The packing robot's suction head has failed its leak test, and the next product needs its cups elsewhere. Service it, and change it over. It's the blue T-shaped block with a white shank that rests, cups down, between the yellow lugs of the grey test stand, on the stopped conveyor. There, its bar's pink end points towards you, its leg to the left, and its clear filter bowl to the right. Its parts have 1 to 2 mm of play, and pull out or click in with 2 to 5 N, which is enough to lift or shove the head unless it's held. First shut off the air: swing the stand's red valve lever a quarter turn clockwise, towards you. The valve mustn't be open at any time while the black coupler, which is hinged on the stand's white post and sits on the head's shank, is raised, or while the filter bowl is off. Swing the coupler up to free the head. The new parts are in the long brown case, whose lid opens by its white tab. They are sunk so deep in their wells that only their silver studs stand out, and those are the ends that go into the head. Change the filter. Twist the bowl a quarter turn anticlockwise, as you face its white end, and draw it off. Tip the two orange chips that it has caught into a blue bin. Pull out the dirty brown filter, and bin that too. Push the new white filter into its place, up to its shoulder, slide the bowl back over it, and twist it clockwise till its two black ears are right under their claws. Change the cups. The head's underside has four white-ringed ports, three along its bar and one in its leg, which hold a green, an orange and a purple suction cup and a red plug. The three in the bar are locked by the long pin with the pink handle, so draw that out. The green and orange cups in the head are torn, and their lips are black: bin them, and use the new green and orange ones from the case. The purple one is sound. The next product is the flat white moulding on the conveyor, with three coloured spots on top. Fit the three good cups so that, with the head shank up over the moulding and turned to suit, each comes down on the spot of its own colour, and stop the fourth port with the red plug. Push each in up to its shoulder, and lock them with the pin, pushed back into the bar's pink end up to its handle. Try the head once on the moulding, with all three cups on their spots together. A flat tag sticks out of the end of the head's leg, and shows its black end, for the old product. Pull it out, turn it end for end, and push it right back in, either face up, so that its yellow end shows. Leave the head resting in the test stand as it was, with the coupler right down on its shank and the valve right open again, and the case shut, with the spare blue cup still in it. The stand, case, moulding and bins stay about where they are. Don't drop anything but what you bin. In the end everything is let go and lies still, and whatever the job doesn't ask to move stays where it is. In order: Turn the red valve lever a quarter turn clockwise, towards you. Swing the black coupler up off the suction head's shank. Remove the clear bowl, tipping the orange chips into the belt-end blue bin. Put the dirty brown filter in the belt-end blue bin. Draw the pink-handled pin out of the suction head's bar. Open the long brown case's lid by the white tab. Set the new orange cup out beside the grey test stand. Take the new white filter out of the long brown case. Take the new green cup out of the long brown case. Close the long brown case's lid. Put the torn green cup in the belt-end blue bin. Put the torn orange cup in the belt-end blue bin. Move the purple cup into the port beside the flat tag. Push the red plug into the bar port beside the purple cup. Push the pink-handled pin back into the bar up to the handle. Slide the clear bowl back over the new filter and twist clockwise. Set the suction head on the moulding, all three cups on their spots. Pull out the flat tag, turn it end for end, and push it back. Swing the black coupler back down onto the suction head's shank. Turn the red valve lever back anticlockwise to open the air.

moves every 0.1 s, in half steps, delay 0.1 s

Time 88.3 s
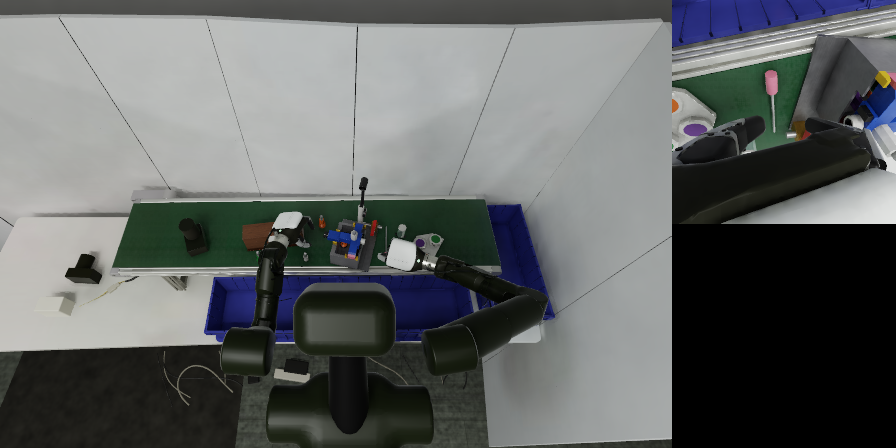C560 R542787386483586548403477507035e621736325 L474785405550587502515489598053e443775315

L573492502489506475500
L573494504488506475500
L569494502489506475500
L569494502489506475495
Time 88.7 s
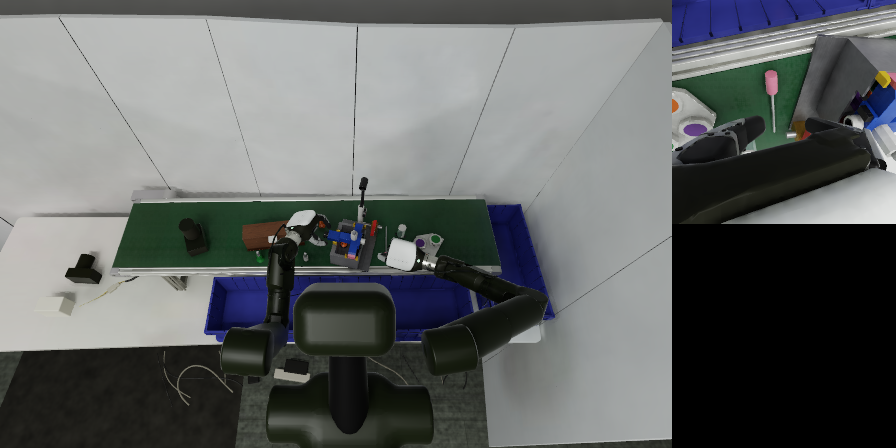C560 R542787386483586548403477507035e621736325 L488784405563577493519493598053e452775318

L569494502488504475495
L564494503489504477500
L541494503493502485500
L533496503494502487500
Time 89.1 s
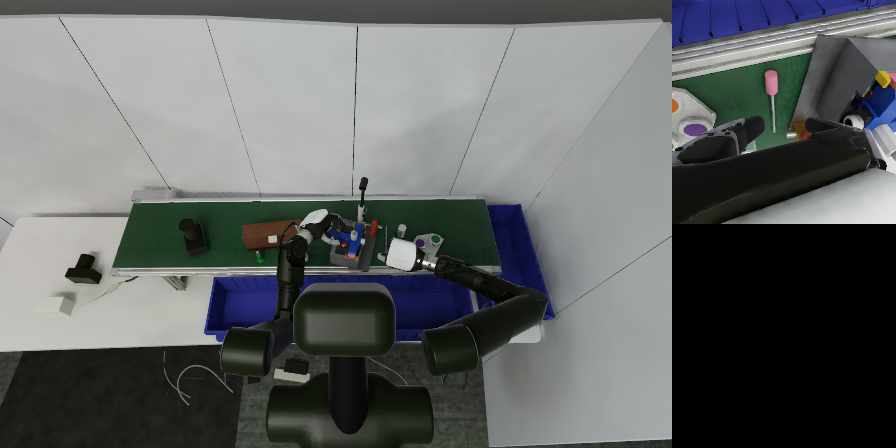C560 R542787386483586548403477507035e621736325 L500783405574566485522497597051e459773320

L530496504494500487500
L531498502493502489500
L527498501495502490500
L523498501496500492500
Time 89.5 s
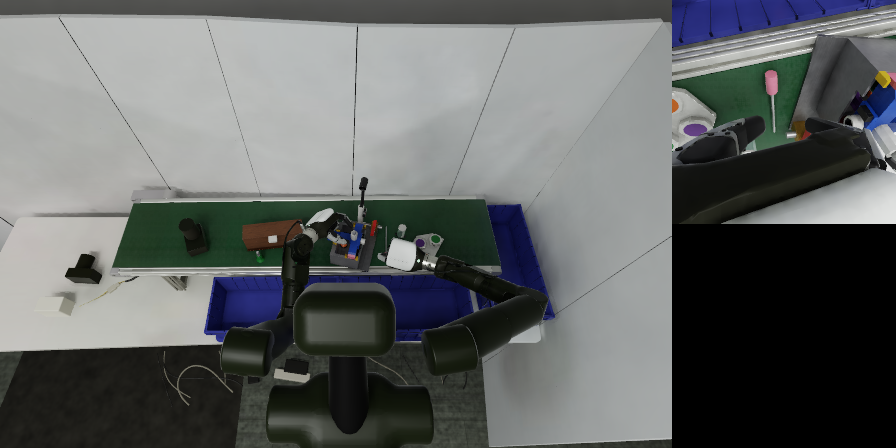C560 R542787386483586548403477507035e621736325 L506783405578560482523499597051e462773322

L518498502496500492500
L516498501496500492500
L515498501498500493500
L516498501498500495500
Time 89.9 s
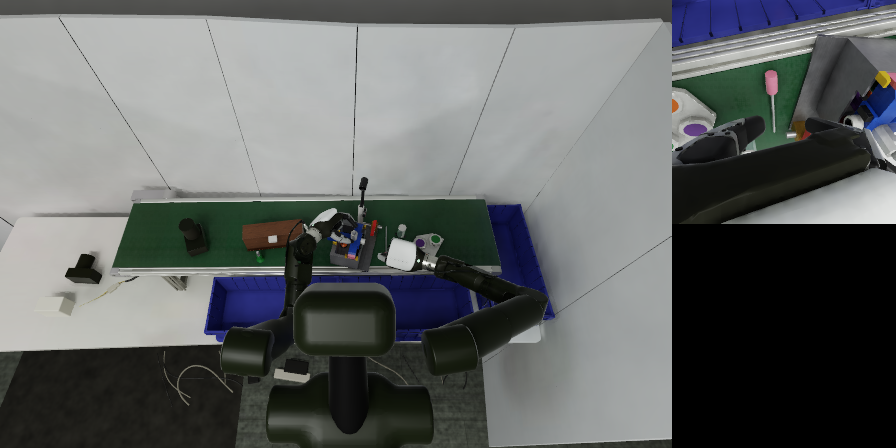C560 R542787386483586548403477507035e621736325 L509782405580556480524500597051e464772322

L513498500498500495500
L508498501e492500504
Le489500502
hold
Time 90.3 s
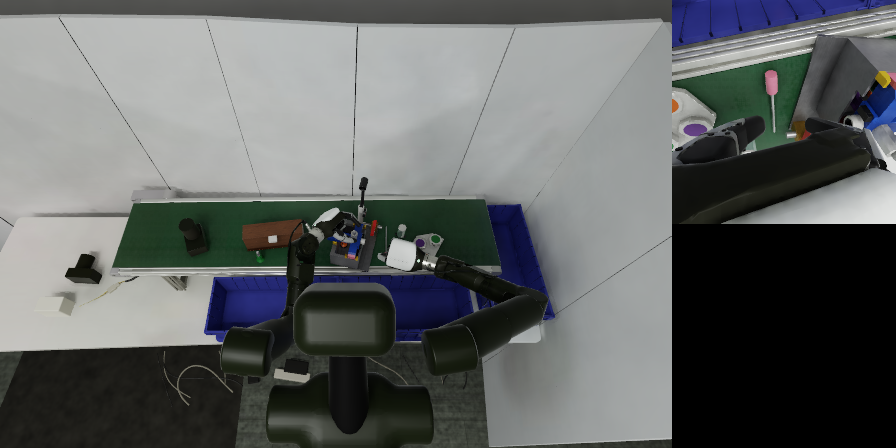C560 R542787386483586548403477507035e621736325 L512782405582553480524499597051e465772322

hold
hold
hold
hold
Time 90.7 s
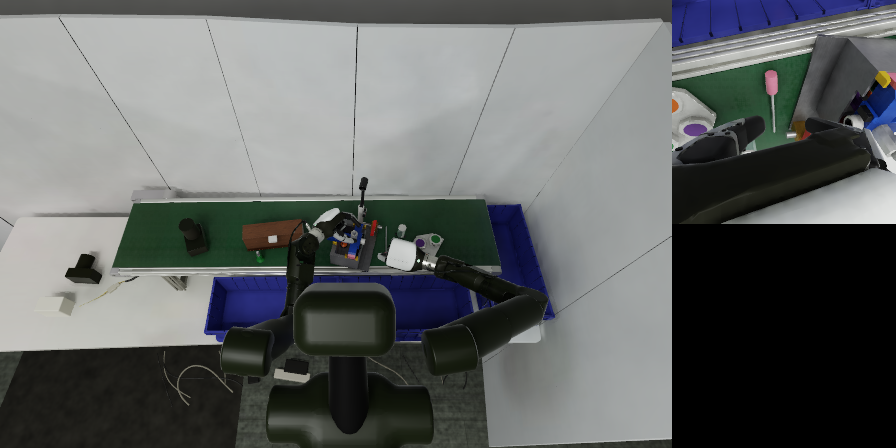C560 R542787386483586548403477507035e621736325 L512782405582554480524500597051e464772322

hold
hold
L500508500
L499512502
L497516501
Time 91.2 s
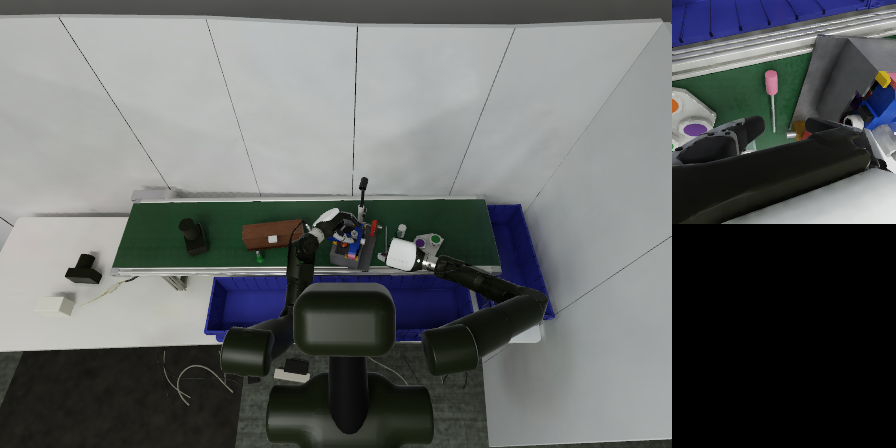C560 R542787386483586548403477507035e621736325 L512783406582553480523500597051e464772322

L498512499
L501512498
L501514498
L501514498
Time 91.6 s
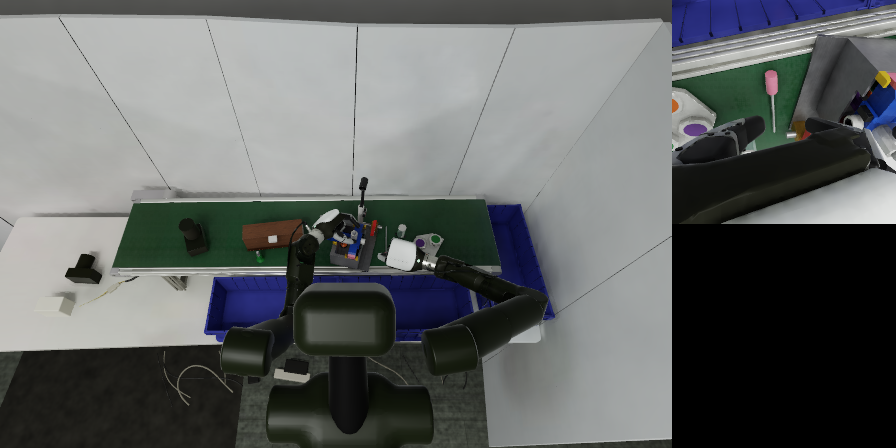C560 R542787386483586548403477507035e621736325 L512785406582553480523500597051e463772322

L501508498
Le489500501
L501502498500500500460e489500501
L498504499499500502460
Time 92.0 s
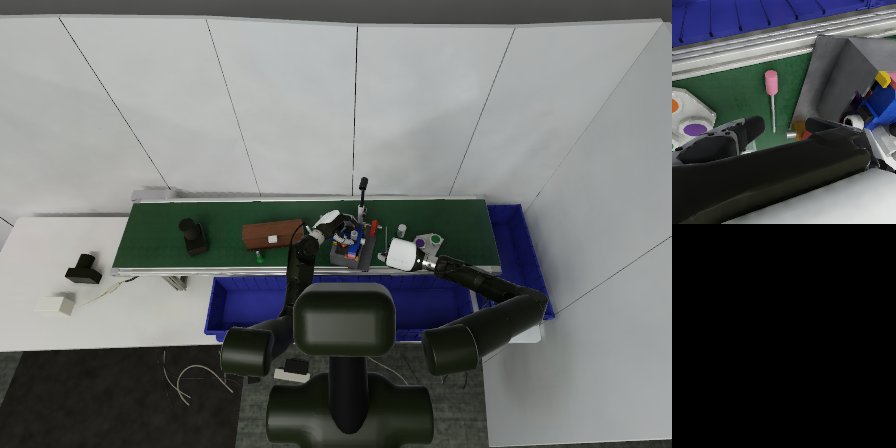C560 R542787386483586548403477507035e621736325 L512786406582553480524500597036e463772322

L497502501499500502484
L497502501499500502485
L498502499500500500485
hold
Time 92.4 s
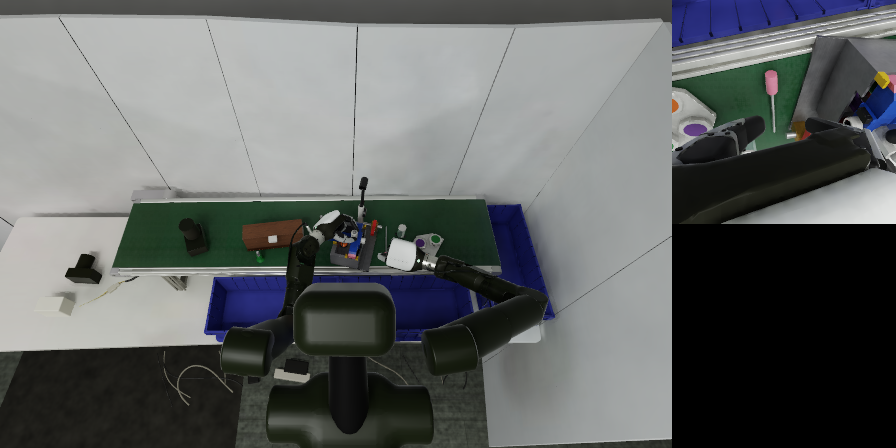C560 R542787386483586548403477507036e621736325 L512786406582553480524500597022e462772322

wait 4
L501488503
L502476505
L502452505
L502428505
L502408507
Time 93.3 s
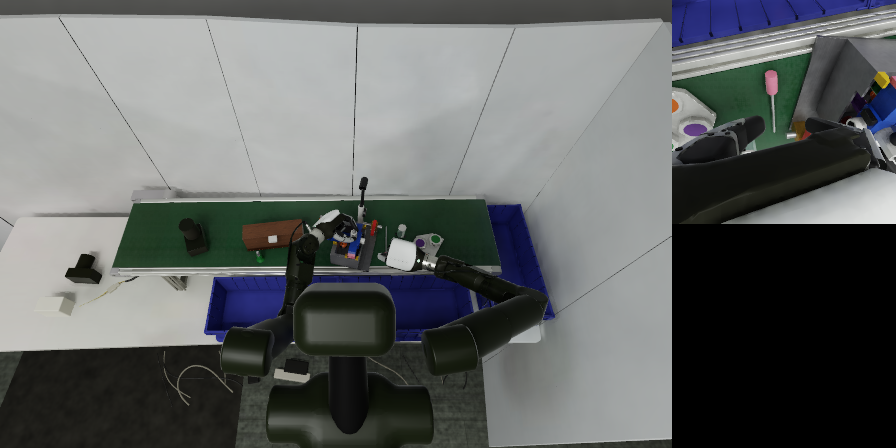C560 R542787386483586548403477507036e621736325 L512784405581554478524504597022e462772323

L504402506508500496490
R488486492494508513500 L495422496503500480490
R475470485487514527500 L484442484499500466490
R471462480487518533500 L474468478496498463490e508512471
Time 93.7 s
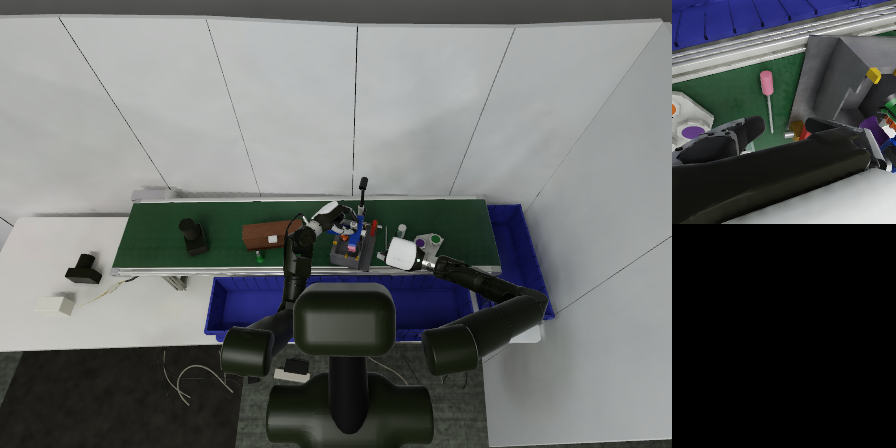C560 R540785385479586546405472511036e622736324 L511769405586546477524502597022e462771326

R472464478487518532500 L470482475494498462490e505516466
R470466475485518533500 L471484473493498459490
R470466477485518533500 L476484473493500459490
R468464476484518535500 L476486473493498459490
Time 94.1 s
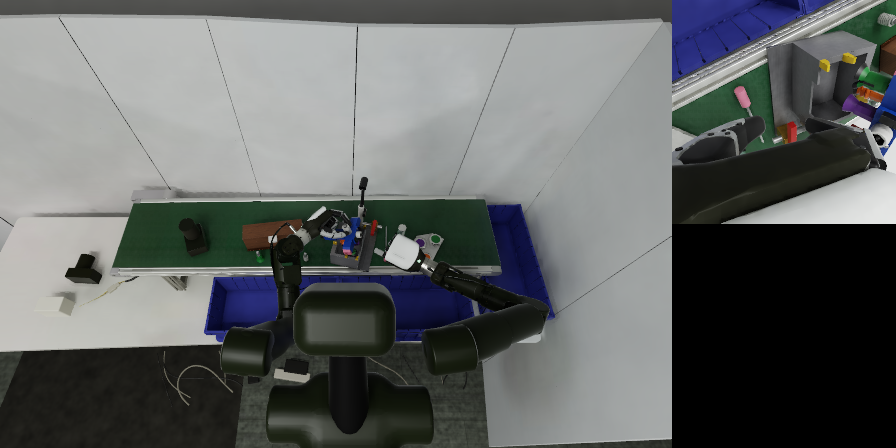C560 R535777382466584541416453526036e622740319 L505767400595520476524502597022e462773320

R467462474484518535500e483550456 L476486473493498459490
R467462474484516535500e479556451 L476486471493500459490e483514463
R467462474483516538500 L476486471493500459490e477514463
R468462476483514537500 L474494472491500463490
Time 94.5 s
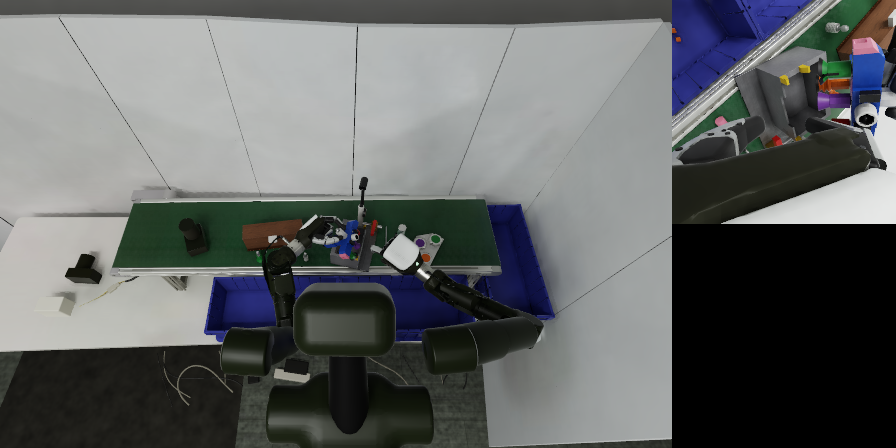C560 R529769378451579537432439541036e619748312 L500763395597490476524501597022e462776313

R466462476481512536500 L472494471491498463490
R466460476481510536500e457560452 L472488471493498459490
R466458476483508537500e447566444 L476484471493498458490e489510463
R468458476483506538500 L478486471493498459490e482510460
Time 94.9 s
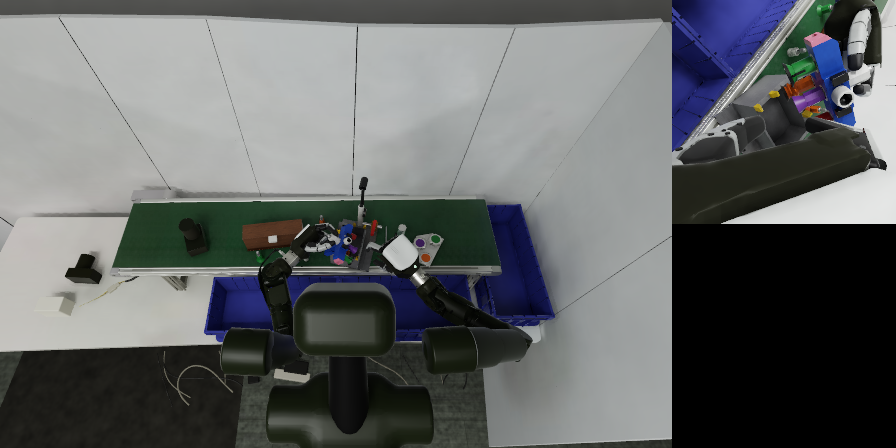C560 R523761374436569533452430554036e613757305 L494762389590462479523502597022e461777307

R470460477483504537500 L479494470493500464490
R469460479484502535500e441552457 L477492469493500464490
R467458478483502537500e428556450 L475486468493500459490
R468456476484502541500 L476482471493500458490e498504463
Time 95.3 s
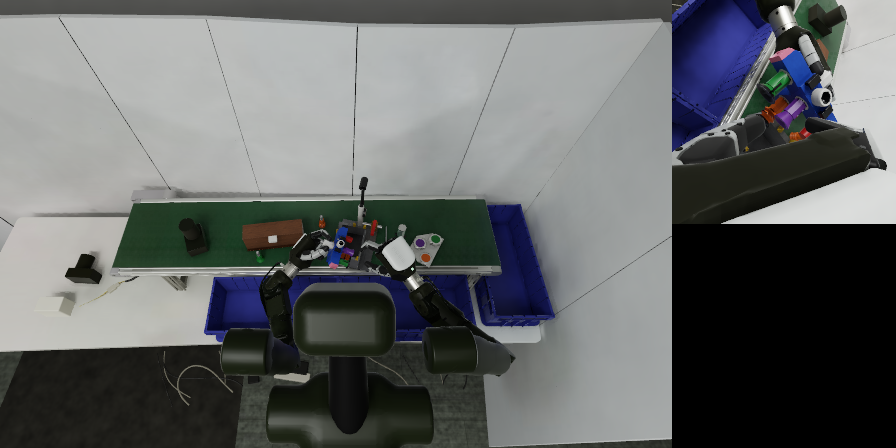C560 R517753370421556527471428563036e603767298 L489761384577439483523502597022e459779300

R468456476485500539500 L476486471493500459490e490504461
R469458479483500537500e419542458 L481494470491500465490
R470458481486502535500e410542453 L482492473493500466490
R480470485488502528500 L488490479496500473490e496502473
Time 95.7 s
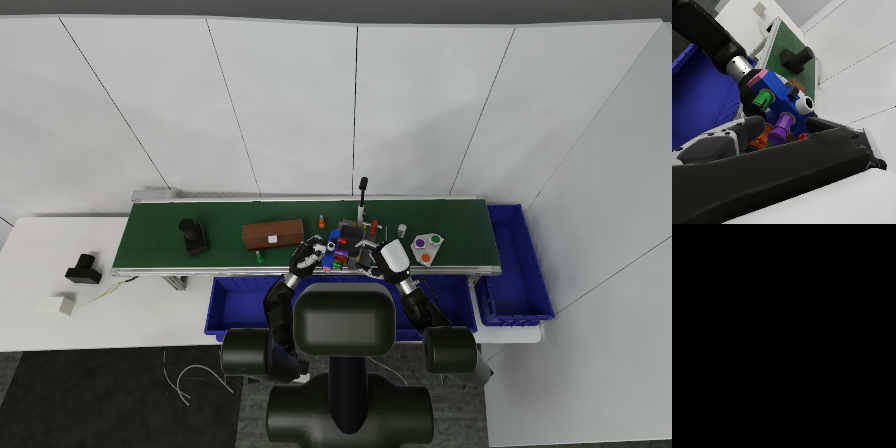C560 R511745366410537522489430570036e591774291 L483759379558420488523502597022e460780294

R492486491494500513500 L488486479498500474490e490502473
Re465512478 L491488478498500476490
Re462512476 L487490481497500478490
L492490487499500485490e489500482
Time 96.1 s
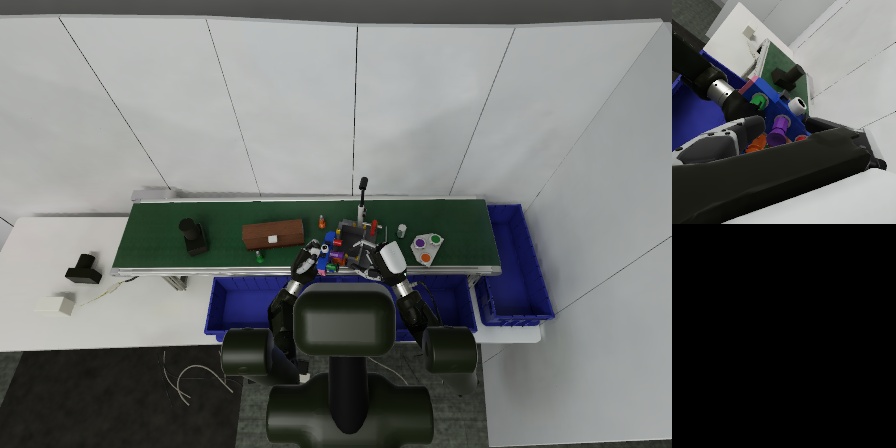C560 R509742364407530520494432573036e582778287 L480758376543410492523502597022e460780289

R503502503 L496486488501500485490e480502485
L496488486500500487490
Re471508486 L494488485501500485490
Re466508482 L490486486501500484490
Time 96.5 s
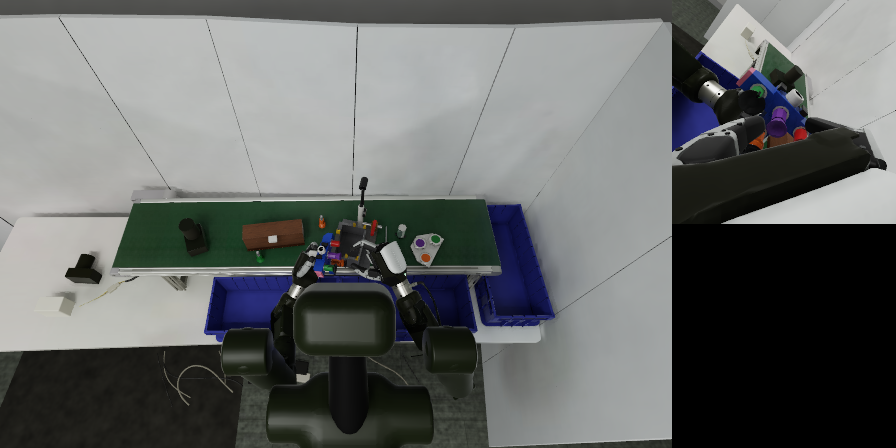C560 R509742364407529520494432573036e579779285 L478758374534406495523503597022e458780286

L492484487501500484490e484500484
L495484490500500487490e475500487
L503490491
Re484504492 L503490492
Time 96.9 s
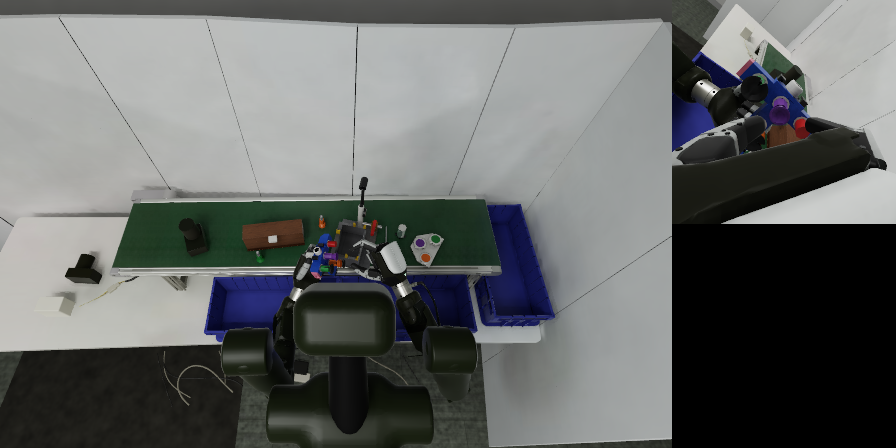C560 R510742365407529521495432573036e576779283 L477758372526403497523503597022e456780283

Re485504493 L499486496505498498490
L499486497507498498490
L499486497505498498490
L501488498
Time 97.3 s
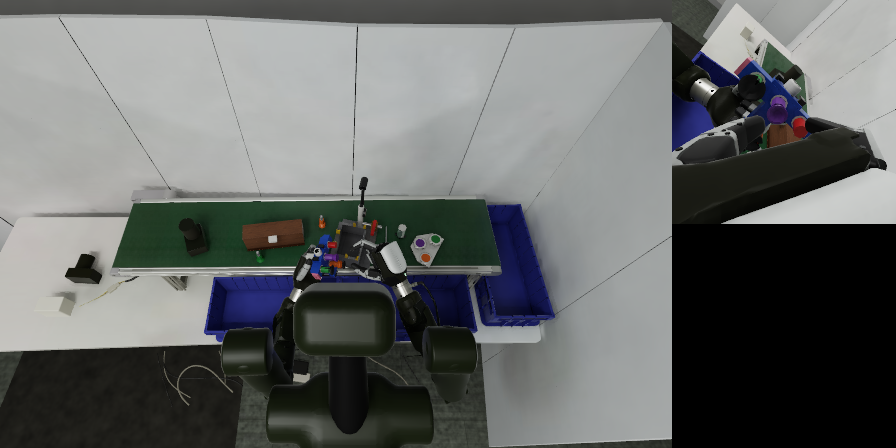C560 R510742365407529521495432573036e575780283 L477757372526403497523503597022e456780283

L500492500
hold
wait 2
R484502490
R471506480499500497500
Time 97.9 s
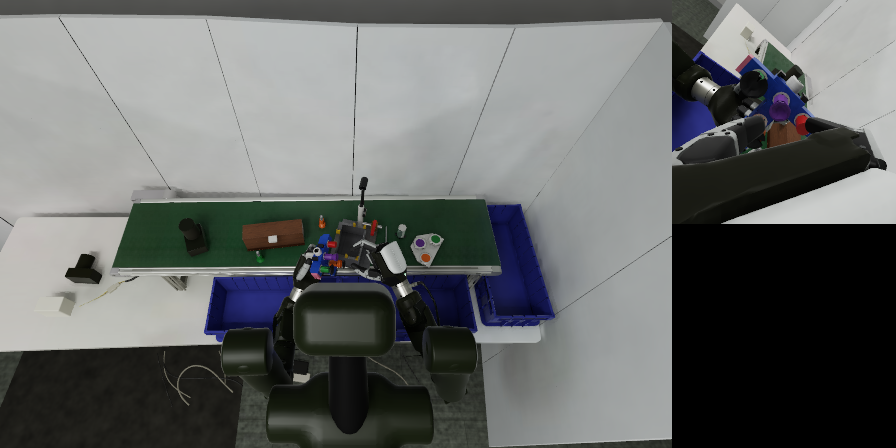C560 R509742365407530521495432573036e574780282 L477756372525403495523501597022e456780283

R460506469496498499506
R460504467496498501506e443504462
R460506467495498502506e441502457
R462506470495500502505
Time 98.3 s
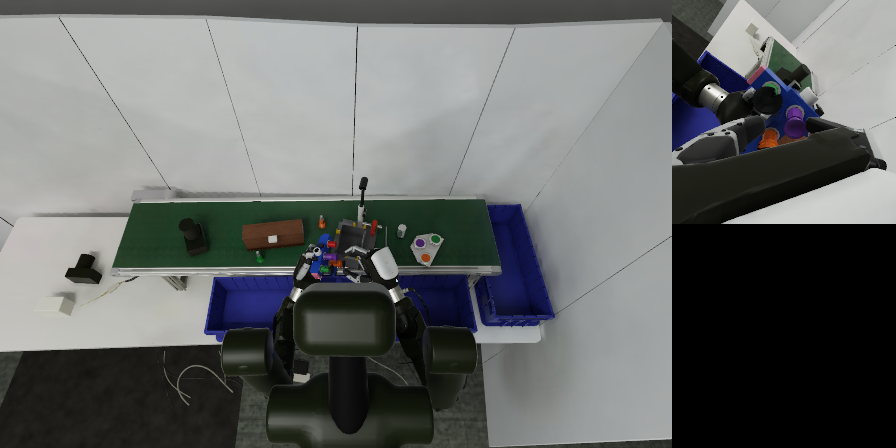C560 R503744360408532521493433574037e566781277 L477756372525403495523501597022e456780283

R462508483
R464506494
R470506502
R482502504
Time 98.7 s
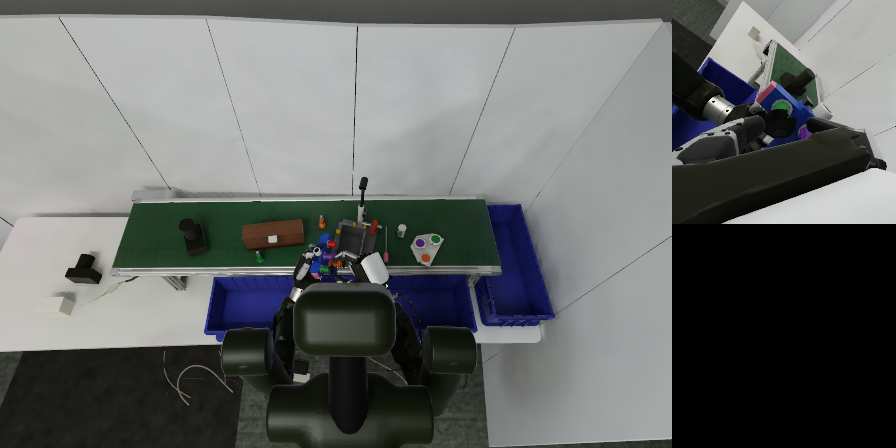C560 R496746358408533520493435575038e559780273 L477756372525403495523501597022e456780283

R484500503
R486502504e480500497
R484502503e480500497
R484504503 L505500498
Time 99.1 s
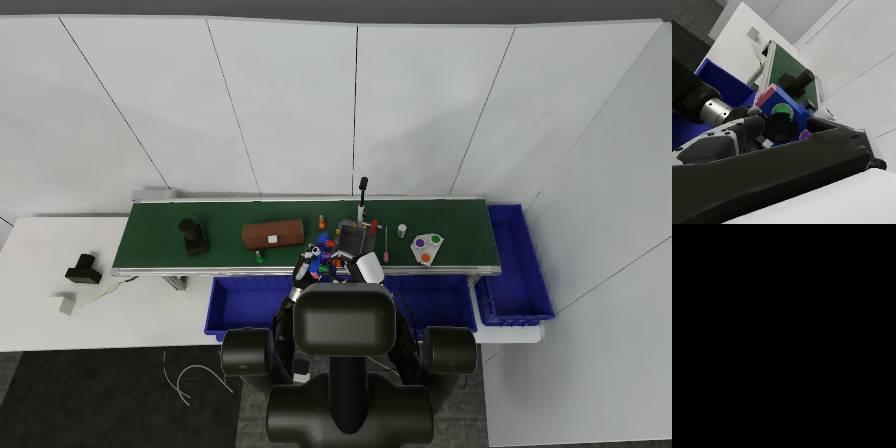C560 R493747358408532521494434575038e556780273 L476756372525403496522502597022e456780283

R484504503
R483502501
R489500501
R496498501
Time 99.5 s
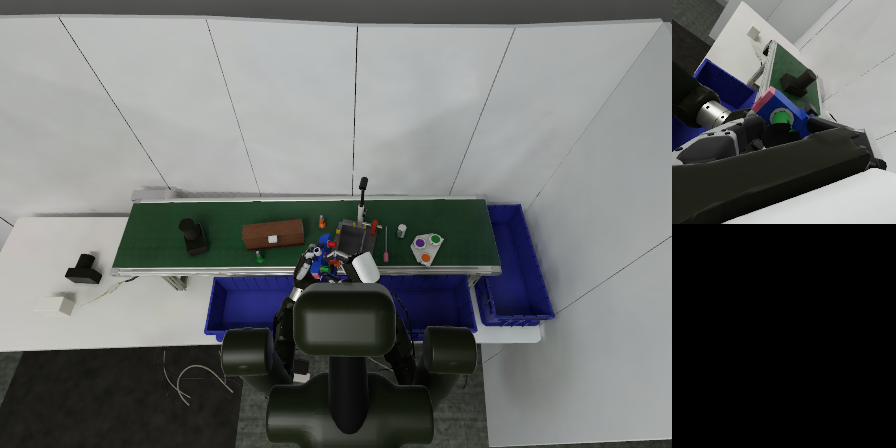C560 R491748359408533520493435576038e553780273 L477756372525403495523501597022e456780283

hold
R500496500502500501460
R500496500502500501460
R500496500502500501489
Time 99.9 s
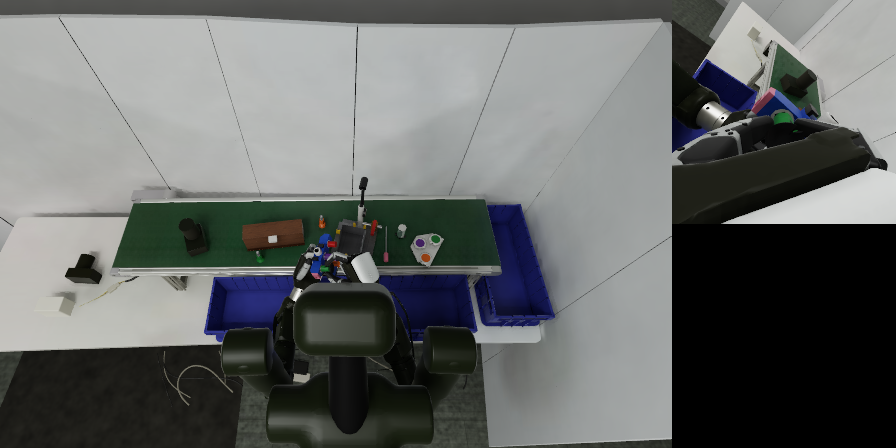C560 R490748359408533520493435576017e553780273 L477756372525403495523501597022e456780283

R500498500502500501489
R500498500502500501489
hold
hold
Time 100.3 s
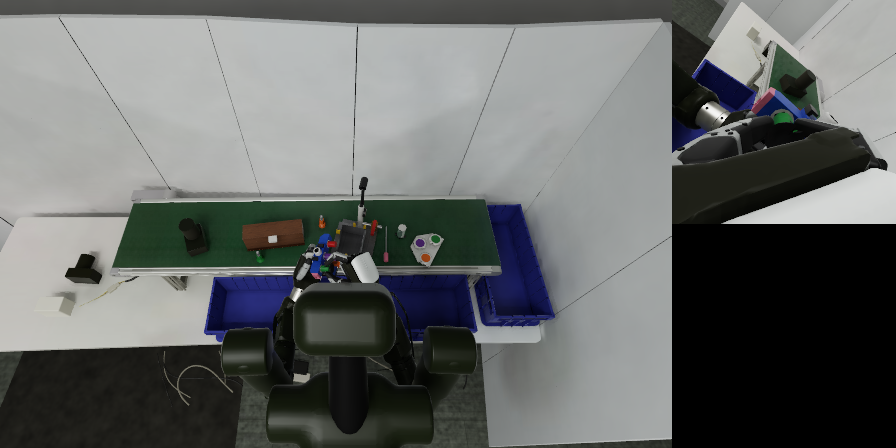C560 R490748359408532520494435575017e553780273 L477756372525403495523501597022e456780283

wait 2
R514494496
R528488493
R535484491
R539482492 L495504502
R543478491 L488506504
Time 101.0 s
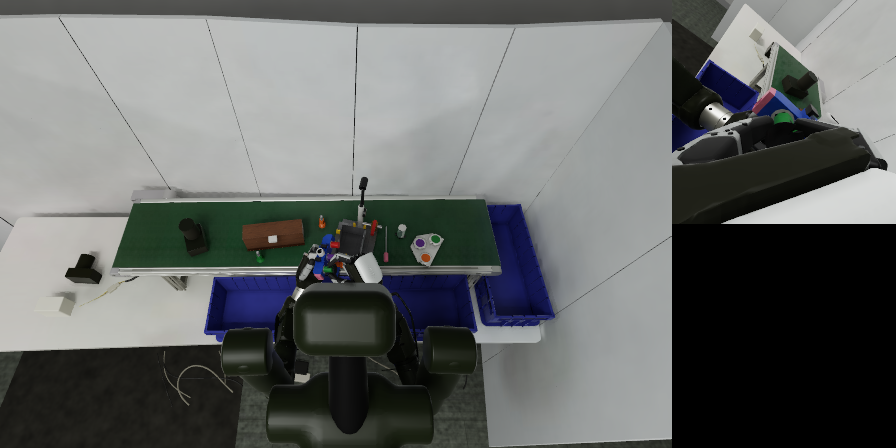C560 R493747358407532519493434575017e556780273 L479755371525403493525500597022e457780283

R543482491 L490506505
R546514496498504495490
R552546503492506487490
R556560504491508484490
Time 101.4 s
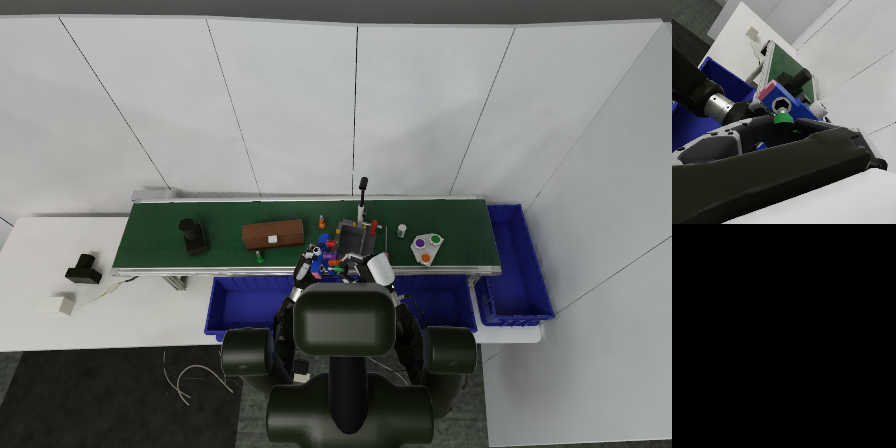C560 R502746357408533522494434575017e563780271 L477756372525403496523502597022e456780283

R556560504493508483490e538486469
R558560503493508483490e536484470
R558560505493508485490
R558560505493510485490
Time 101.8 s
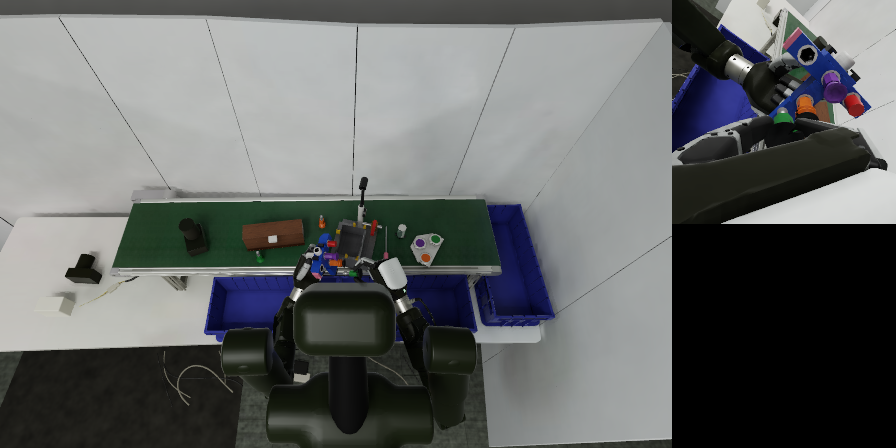C560 R512756358414544525490437577017e571777266 L477756372525403496523502597022e456780283

R558560503493508485490
R556560502493508485490
R558562503493508485490
R558560503493508485490
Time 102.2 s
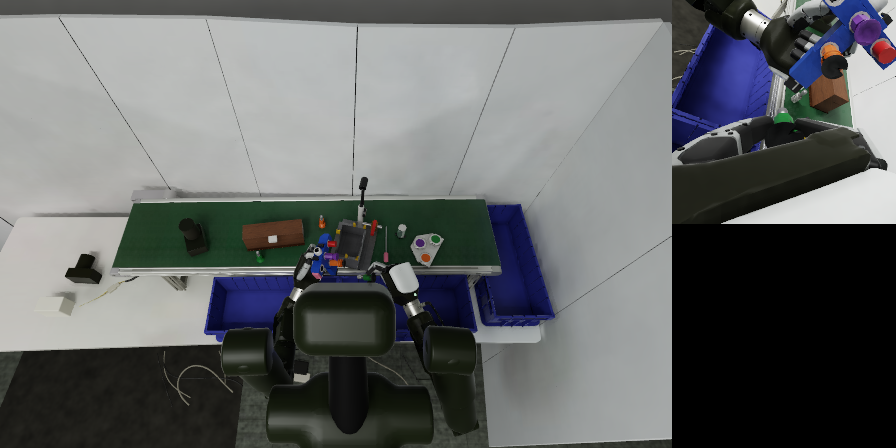C560 R523767358420553528489440580017e578774263 L477756372525403496523502597022e456780283

R558560503491510482490
R558560503493510483490
R558560503493508485490
R554558502493508485490
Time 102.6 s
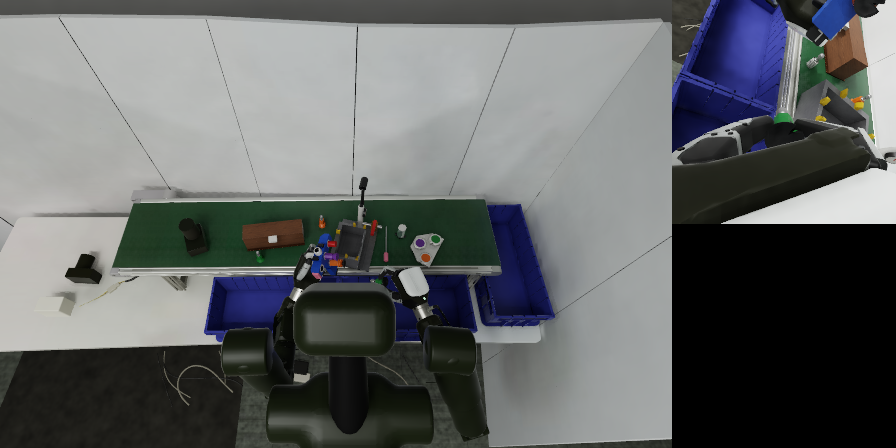C560 R533777359427561530488445582017e583772260 L477756372525403496523501597022e456780283

R538538500495506490490
R530530500496504492490e525488500
R529528501497504490490e527488503
R529532501495504490490
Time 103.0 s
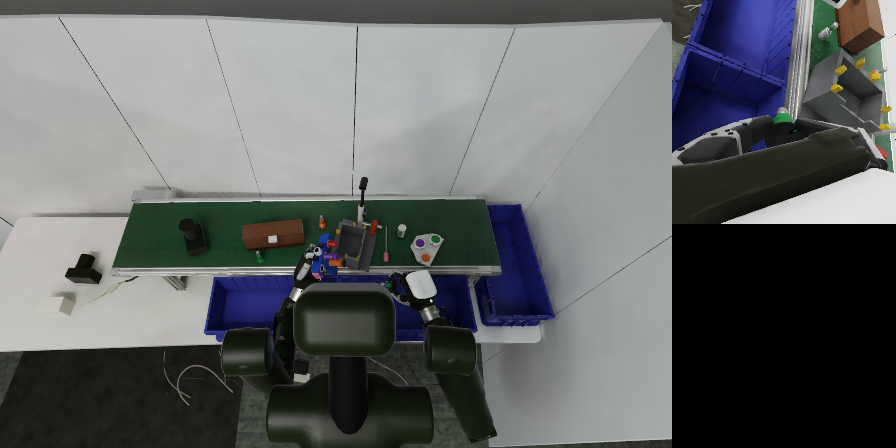C560 R540784360433567532488447584017e586770259 L477756372525403496523501597022e456780283

R522528499496504494490
R519522500498502495490
R517518499498502495490
R515516499498502495490
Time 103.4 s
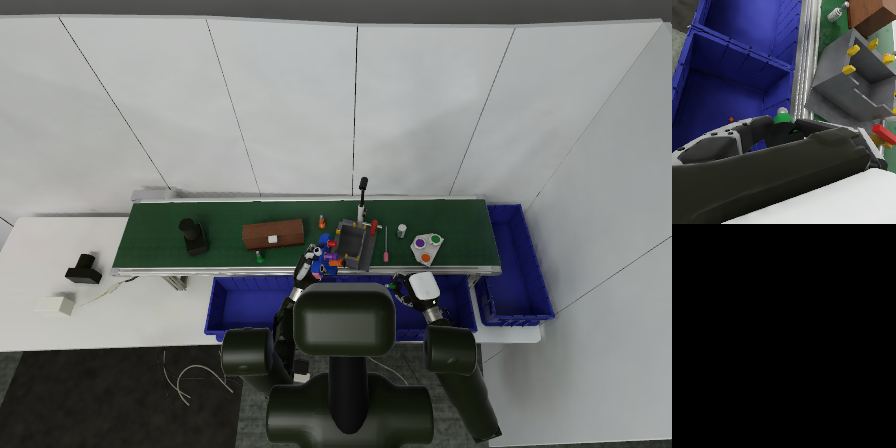C560 R544788360435569532487449585017e589769259 L477756372525403496523501597022e456780283

R515514501
R515514501498502495490e516494503
R515514501498502495490e518492504
R509510499497502497531
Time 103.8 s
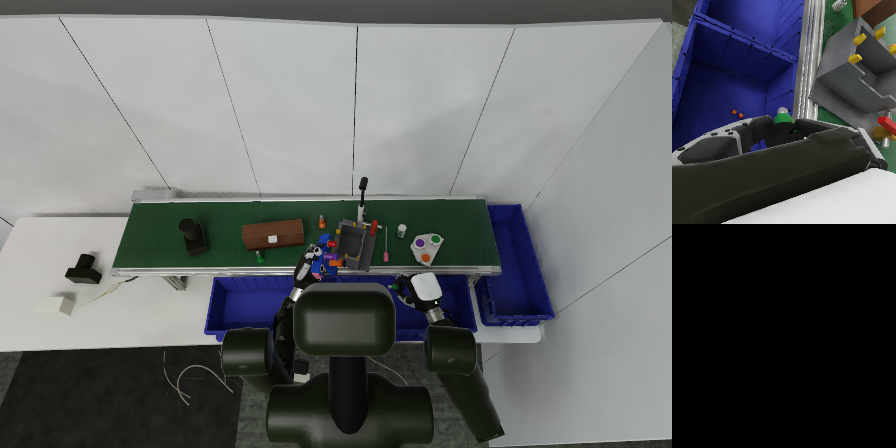C560 R546790360438571532487450586017e590768259 L477756372525403496523501597022e456780283

R504508499498500499531
R503506499498500499517
R503506499498500499506
R501504498
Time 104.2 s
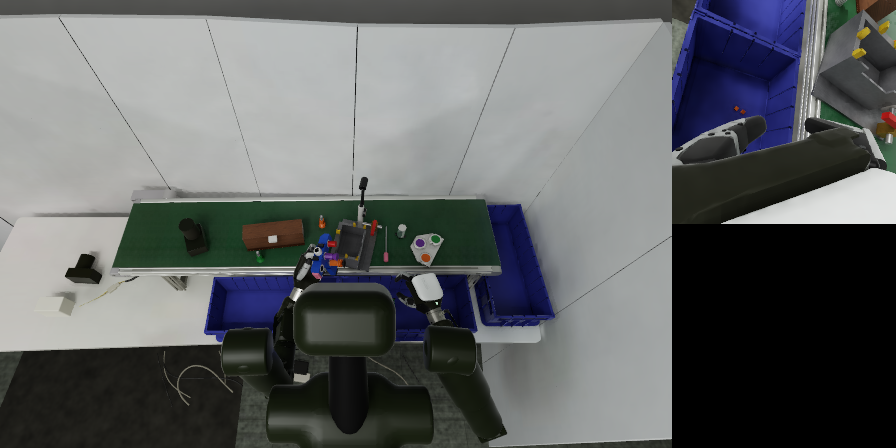C560 R547791360438572532487450586035e591768259 L477756372525403496523501597022e456780283

hold
hold
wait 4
R472470503503496510500
R441440507508490520500
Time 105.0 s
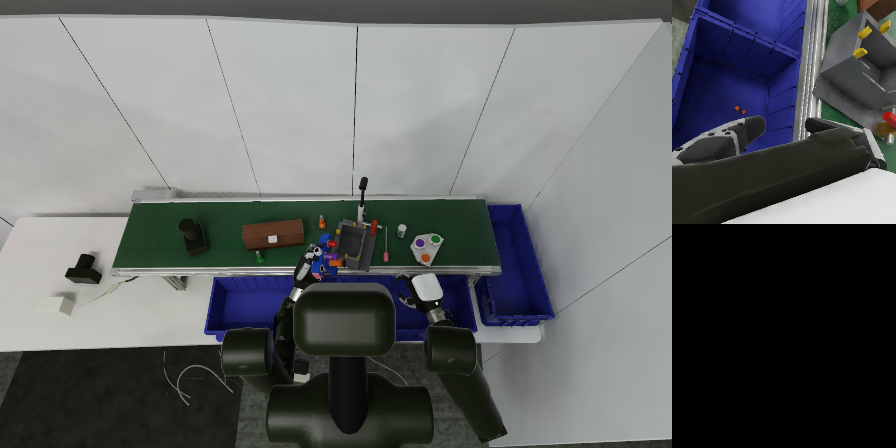C560 R547791360438572531487451586035e591768260 L477756372525403496523501597022e456780283

R424418512510486527500
R420414513511486529500
R421414513512486527500
R421416513512486527500
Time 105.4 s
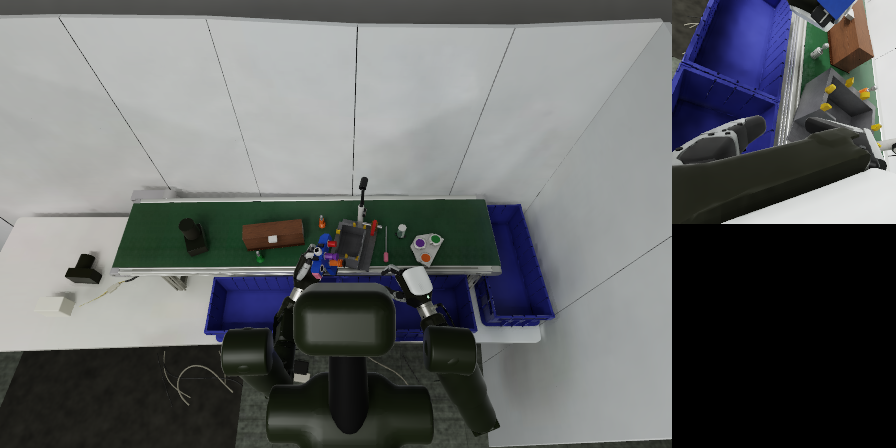C560 R533778361425559529488445582035e588771264 L477756372525403496523501597022e456780283

R421416513512486527500
R422416512511486529500
R422414512509486529500
R422414512510486527500
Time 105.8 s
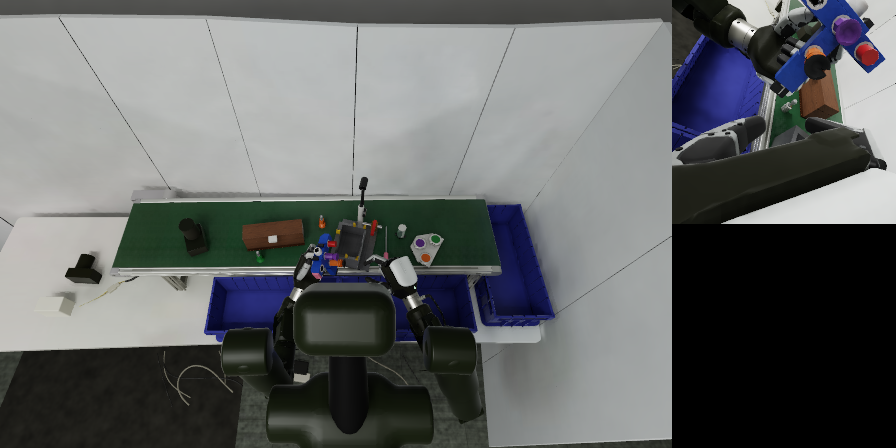C560 R519763363413543524491438578035e581776271 L477756372525403496523501597022e456780283

R451442509509490518500
R480474504506496508500
R497492501
hold
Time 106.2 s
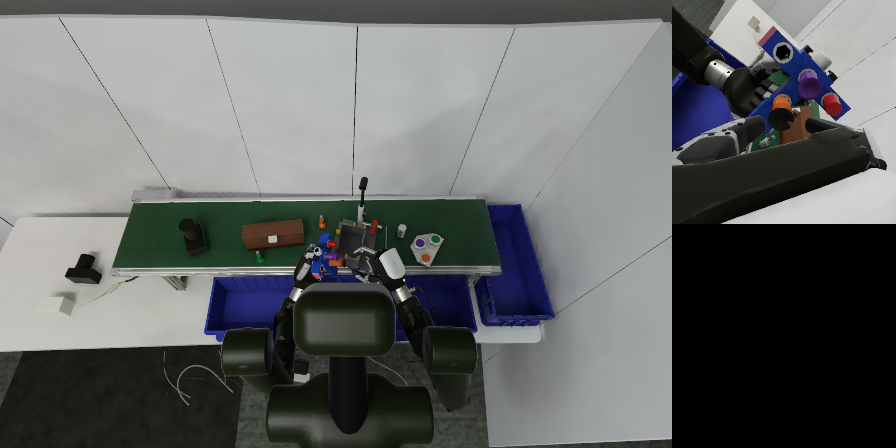C560 R510753365408533521493433574035e575779278 L477756372525403496523501597022e456780283

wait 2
R485502507502498501500
R470506513503496499500
R459512516
R458510511
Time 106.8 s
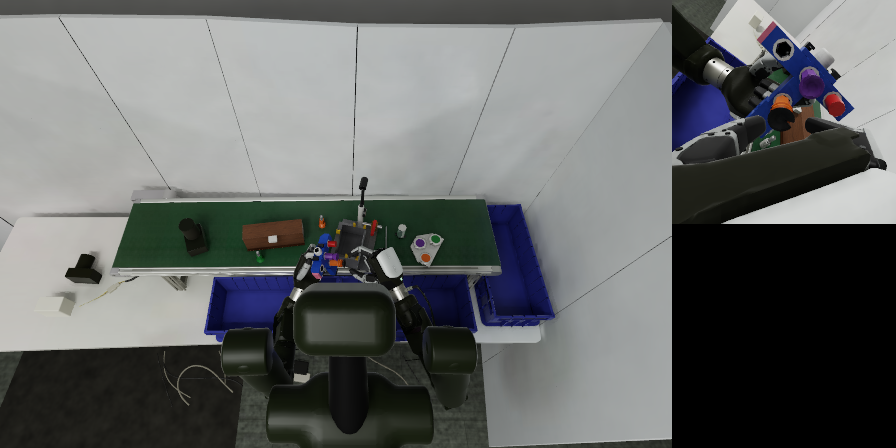C560 R507755366408533520492434574035e573780279 L477756372525403496523501597022e456780283

R464510507
R480506504
R482506504
R480508504
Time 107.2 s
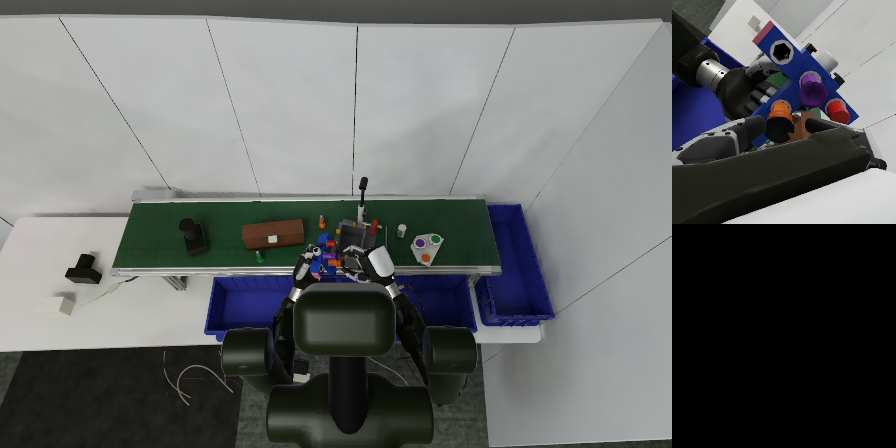C560 R503756367408533520492433574035e569781281 L476756372525403496522502598022e456780283

R478508503 L505498498
R476510502 L508498496
R474512502 L510498495
R472512501 L513498494
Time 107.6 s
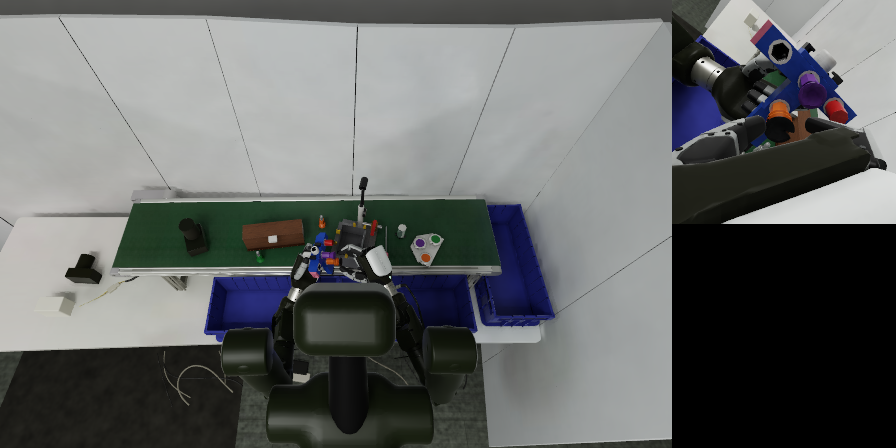C560 R501756369408532522494432573035e567781282 L474757373525403497520502598022e456780283

R473514499 L517496493502506501490
R478512497 L520496492502508501490
R480510495 L524496491502508501490
R494502500501500498461 L504500499
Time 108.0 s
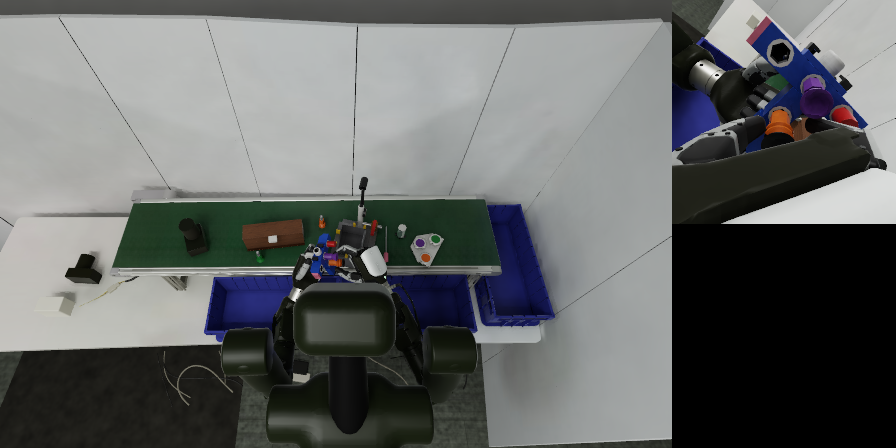C560 R497758368408532520492433574035e565781282 L477756371526404495523501597022e455780283

R497500501501500498461 L495502502
R499500502500500500491 L495502502
R500500500500500500491 L496502501
R500500500500500500491 L497502501
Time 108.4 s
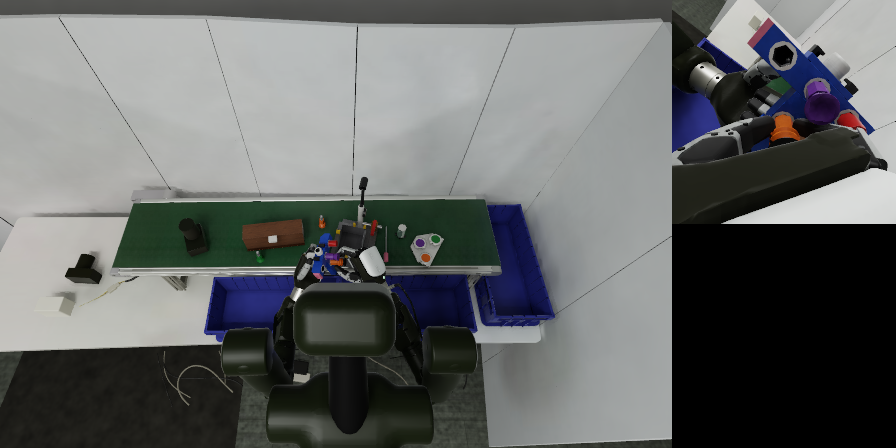C560 R496759368408533519492433574015e565781282 L478756371526404495523501597022e456780283

L497504501
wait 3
R513494498
R527490494
R537484491
R539482492
R539484492
